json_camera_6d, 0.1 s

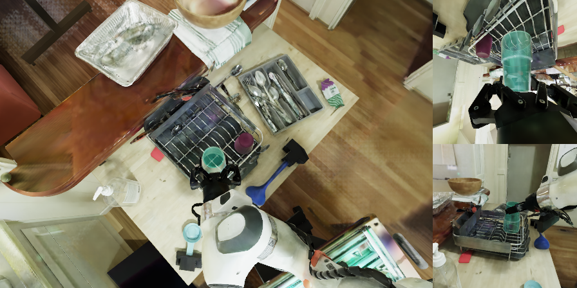R -9 46 681, -7 -67 74, -100 9 -2, 70. Camera 915, 0 -26 -97
{"arm": {"position": [-0.009, 0.046, 0.681], "rotation": [0.048, 0.735, 0.676, -0.996, 0.086, -0.022], "gripper": 0.070}}

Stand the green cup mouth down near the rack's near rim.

{"arm": {"position": [-0.009, 0.056, 0.714], "rotation": [0.049, 0.739, 0.672, -0.996, 0.087, -0.022], "gripper": 0.030}}
